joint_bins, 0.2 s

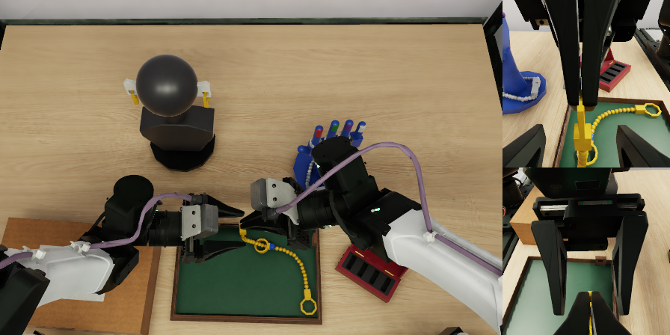R joints 33 85 44 -4 -51 -36, 223 -6 152, -4 89 -45, 100 4 -1, 3. L joints -29 95 24 49 56 18, 222 15 120, 4 -97 -22, -100 -4 -1, 51. Camera 6 -1 871, 40 -1 -92, -1 -100 1

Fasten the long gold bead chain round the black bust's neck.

128 128 128 128 128 128 0 128 127 128 127 128 128 143
